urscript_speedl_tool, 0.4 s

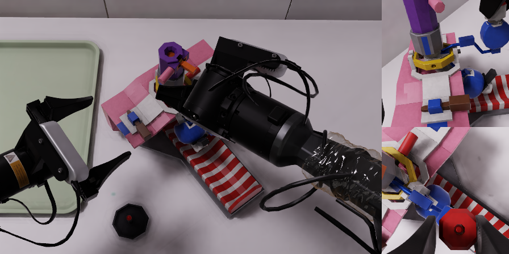R 27 663 343, 2 91 41, 96 10 -27, 28. L -139 667 314, 75 31 58, 57 15 -81, 98. Camera 864, -1 90 43, 100 1 0

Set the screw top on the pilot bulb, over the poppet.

speedl(in_tool([0.000, -0.004, -0.002, 0.02, 0.01, -0.01]), a=5) # right
rq_move(209) # right
speedl(in_tool([0.000, 0.000, 0.000, 0.00, 0.00, 0.00]), a=5) # left
rq_move(1) # left
